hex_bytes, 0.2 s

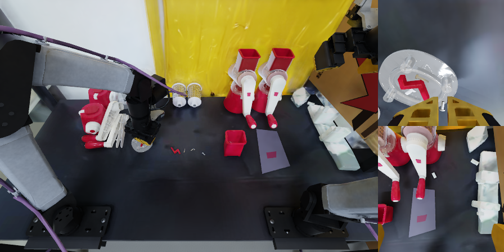R 363 228 362, 2 90 43, 100 0 -4, 93. L -143 497 330, -4 100 -7, 94 1 -35, 4. Camera 526, 1 78 63, 100 -1 0

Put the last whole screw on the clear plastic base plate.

8008008008008008000007F47E981E8107FF802FFF
